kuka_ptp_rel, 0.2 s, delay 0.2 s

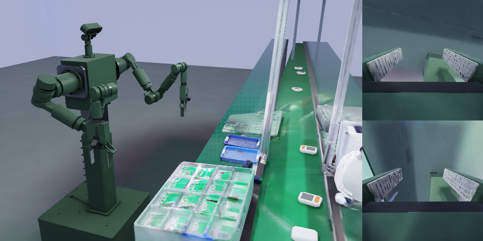R joints 153 -95 99 91 -22 -152 -109, 426 -513 181, 0 0 -100, -100 0 0, 85. L joints -127 -94 102 -102 -6 139 -27, 498 416 135, 0 0 -100, 17 -99 0, 85. Torso joints 187. Base. Head 0 36. Camera 1239 -1678 901, -32 88 -34, 94 34 0

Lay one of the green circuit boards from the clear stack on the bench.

SET_base({forward 8.7, left 4.8, turn_left 0.00})
